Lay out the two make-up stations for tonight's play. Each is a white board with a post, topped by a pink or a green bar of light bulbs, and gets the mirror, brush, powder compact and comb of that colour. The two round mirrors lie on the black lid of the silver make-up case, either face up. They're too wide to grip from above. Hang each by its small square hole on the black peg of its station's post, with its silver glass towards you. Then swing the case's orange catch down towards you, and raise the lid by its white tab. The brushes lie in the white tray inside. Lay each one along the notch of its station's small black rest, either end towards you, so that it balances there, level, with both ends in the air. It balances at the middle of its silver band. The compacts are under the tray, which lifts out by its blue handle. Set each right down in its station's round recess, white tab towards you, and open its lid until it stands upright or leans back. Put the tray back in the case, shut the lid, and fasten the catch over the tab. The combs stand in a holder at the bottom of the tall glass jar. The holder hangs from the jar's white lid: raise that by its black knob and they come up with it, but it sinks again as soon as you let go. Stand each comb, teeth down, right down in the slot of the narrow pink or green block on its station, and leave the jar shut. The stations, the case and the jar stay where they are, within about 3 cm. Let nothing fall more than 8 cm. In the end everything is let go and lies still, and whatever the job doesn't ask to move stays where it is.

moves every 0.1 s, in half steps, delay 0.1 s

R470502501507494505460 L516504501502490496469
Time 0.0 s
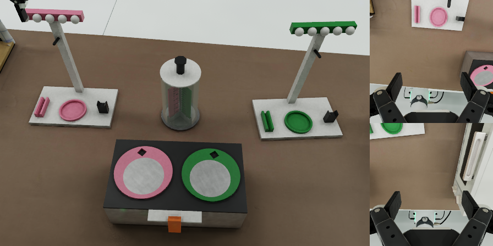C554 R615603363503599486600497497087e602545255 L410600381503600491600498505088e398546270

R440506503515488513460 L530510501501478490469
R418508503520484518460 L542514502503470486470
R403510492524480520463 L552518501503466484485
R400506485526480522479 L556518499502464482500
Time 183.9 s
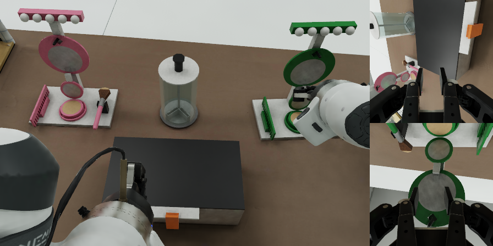C554 R580642381518563575402514512041e599543243 L481629310502574567498567426029e367551235

done
